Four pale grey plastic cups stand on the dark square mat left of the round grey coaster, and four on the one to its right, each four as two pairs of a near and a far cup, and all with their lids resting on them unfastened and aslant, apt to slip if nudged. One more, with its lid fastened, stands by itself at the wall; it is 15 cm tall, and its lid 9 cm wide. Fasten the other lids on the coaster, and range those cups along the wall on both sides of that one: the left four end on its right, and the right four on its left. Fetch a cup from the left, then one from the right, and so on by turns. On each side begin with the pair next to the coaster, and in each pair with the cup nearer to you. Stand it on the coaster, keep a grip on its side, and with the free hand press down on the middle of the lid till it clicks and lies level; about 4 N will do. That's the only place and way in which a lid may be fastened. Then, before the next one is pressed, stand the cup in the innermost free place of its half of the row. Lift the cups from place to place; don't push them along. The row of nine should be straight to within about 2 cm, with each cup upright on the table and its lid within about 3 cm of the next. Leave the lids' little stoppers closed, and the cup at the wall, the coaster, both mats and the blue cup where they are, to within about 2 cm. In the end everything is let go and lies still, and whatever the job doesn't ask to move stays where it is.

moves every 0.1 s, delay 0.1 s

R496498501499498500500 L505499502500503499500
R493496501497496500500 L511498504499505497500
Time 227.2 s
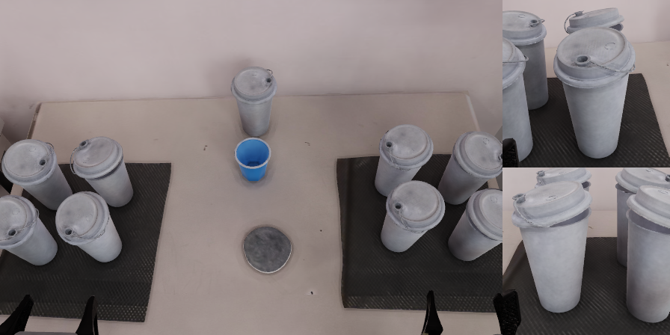C559 R570674299510517598599494491094 L420673300503522597600500497094

R485491503494491500500 L522495511498510494500
R479485505491486500500 L532492516498513490500
R473475507491483499500 L532490524497511488500
R470470508491482499500 L528488529497507487500
R468470508491481498500 L516493532496500490500
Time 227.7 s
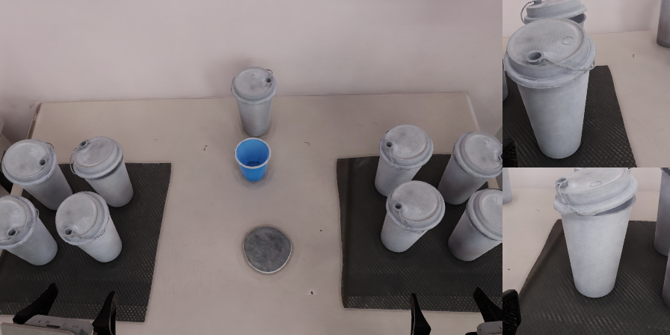C559 R562674300494529595600496508094 L428676305517530594599492485094

R467472508490481497500 L506494533497495494500
R464473508490481497500 L497496531498493498500
R475479506494487497500 L498490522501493501500
R474479506495487498500 L496492520501491503500
R470480506494486497500 L494494518500490505500
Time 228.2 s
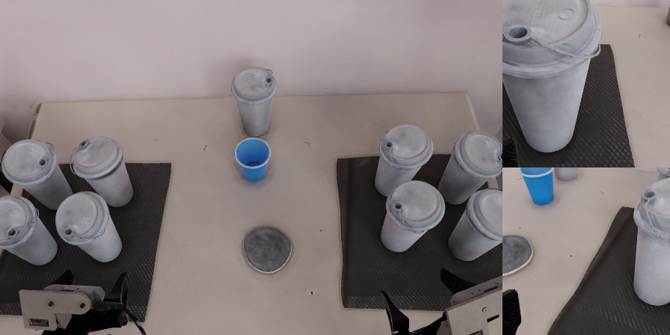C559 R549668302472543586594496533094 L429682313514540591599486490094

R464478506492483496500 L489499518498488508500
R463479504493484496500 L488500515497490507500
R464481503494485496500 L493498513498493506500
R467483502495487497500 L500496511499497504500
R472485502496489496500 L503494510500499504500
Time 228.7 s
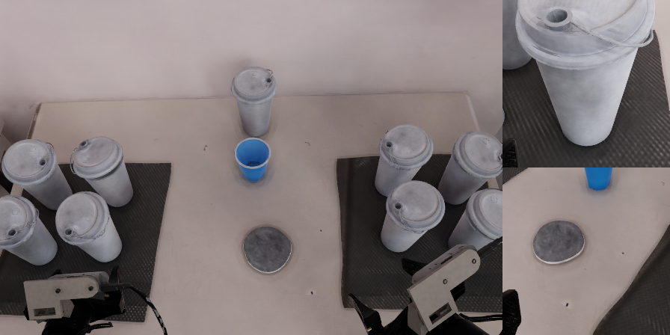C559 R535664302457555572585497553094 L423687315497547588600497505094

R482486502498492497500 L506491510
R484487502499493498500 L509489510503502500500
R486487502499494498500 L510487510503502499500
R485487502499494499500 L511487509504503498500
R487487501500495499500 L511487509504503498500
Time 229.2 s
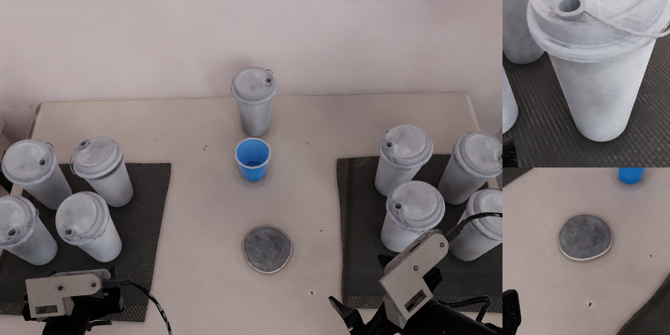C559 R528663302452561564579497562094 L421688315492548587600501508094

R488488501500495499500 L511487509503503498500
R488488501500496499500 L510489508503503499500
R491488502500497500500 L507494505
R491488501501497500500 L505499501
R492488501501497499500 L502500500
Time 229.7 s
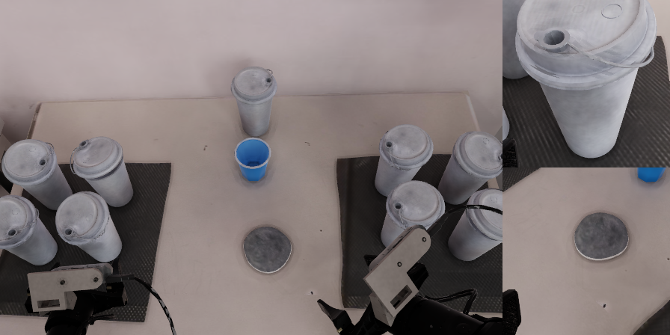C559 R524663301450563559575498566094 L423685318495546589600499506094

R493488502501497499500
R496488503
R498488504
R499488503
R499488503
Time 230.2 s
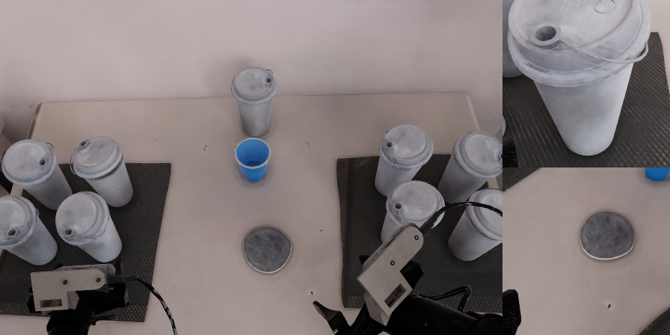C559 R523663301449565557574498568094 L424686318495547588600500505094

R498488503
R499490502
R499494501
R500498501
hold
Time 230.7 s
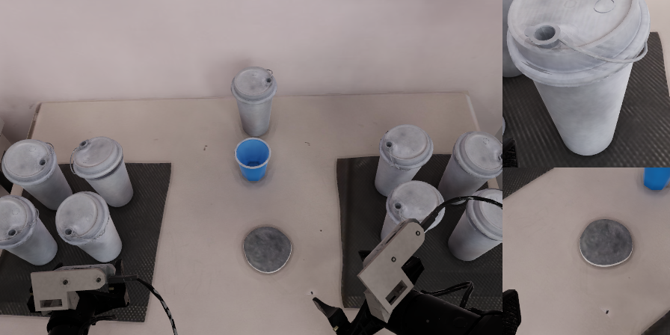C559 R522660301449563558573496568094 L424686318495547588600500505094

hold
hold
hold
L499503506501498500500
L498506511502496499500
L495510522506493498500
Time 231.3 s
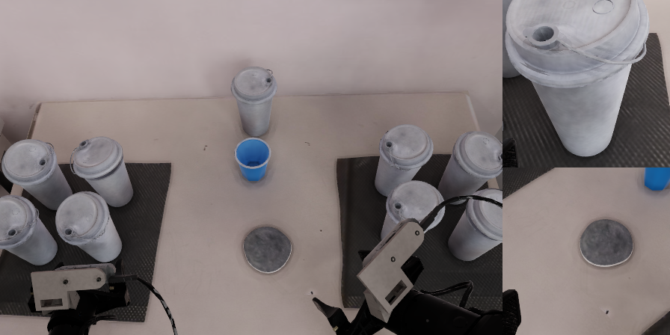C559 R522660301449564558573496569094 L424686318495547588600499506094

L494510528508491498500
L495504525509493498500
L495499524509494498500
L493497521508494498500
L493497520508494498500
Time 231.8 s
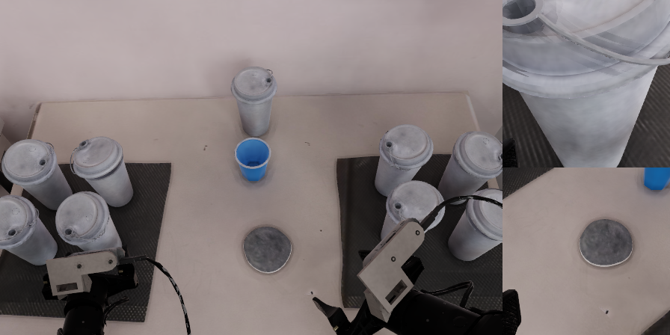C559 R522660302449564558573496568094 L423694327488545588599499514094

L493495517508495499500
L493494514508495499500
L494491509507496499500
L493490508507496499500
L493490509506496500500
